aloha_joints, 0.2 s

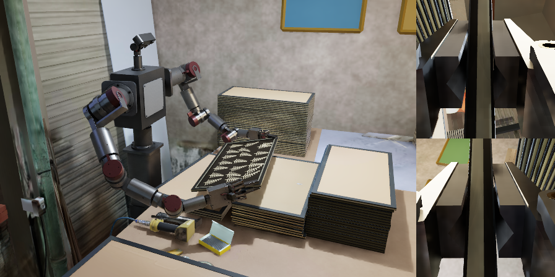R joints 126 -54 -118 -40 1 -44 131, 652 -322 227, 81 56 19, 22 1 -97, 11. L joints 66 83 -70 -48 1 -34 -101, 630 240 232, 79 -59 17, -22 -2 97, 11. Camera 935 -1678 932, -32 88 -34, 94 34 0
[1.148, 1.443, -1.217, -0.834, 0.023, -0.600, -1.769, 0.14, 2.204, -0.950, -2.055, -0.690, 0.017, -0.766, 2.289, 0.14]

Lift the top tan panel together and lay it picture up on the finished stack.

[1.125, 1.454, -1.221, -0.825, 0.013, -0.550, -1.779, 0.00, 2.241, -0.953, -2.085, -0.665, 0.000, -0.740, 2.338, 0.00]
